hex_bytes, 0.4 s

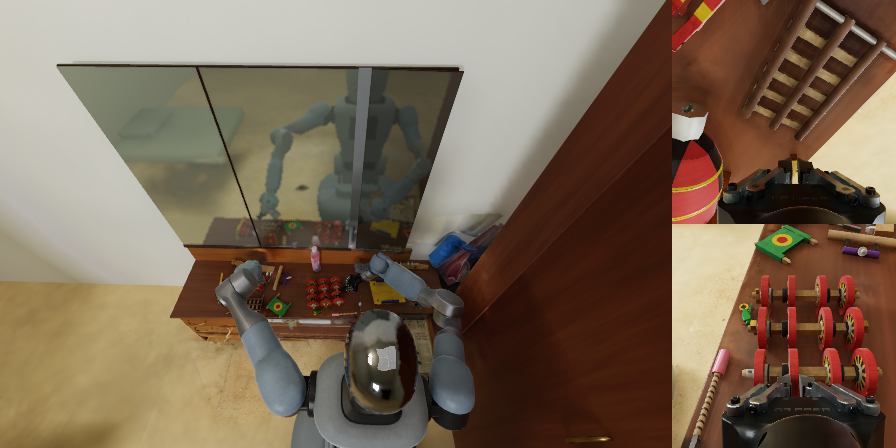R 23 1287 655, -62 78 -9, -14 0 99, 10. L -529 1313 571, -48 84 -26, 48 0 -88, 7. Camera 1340, 0 75 66, 100 0 0

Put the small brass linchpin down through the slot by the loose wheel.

800800800800800800FFF7B38217968017FD7FFFFF
